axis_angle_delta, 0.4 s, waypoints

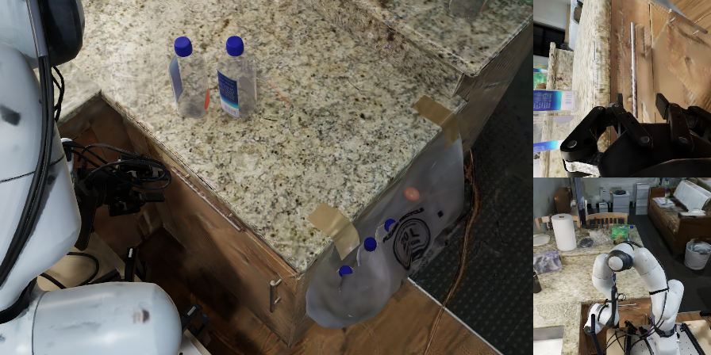R 285 264 -61, 78 -47 -40, -46 0 -89, 55. Camera 63 -240 854, 36 35 -86, 70 -72 0

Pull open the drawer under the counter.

position: 0.1 0.0 -0.4; rotation: -0.58 -0.81 0.08 0.5; gripper: 5.6
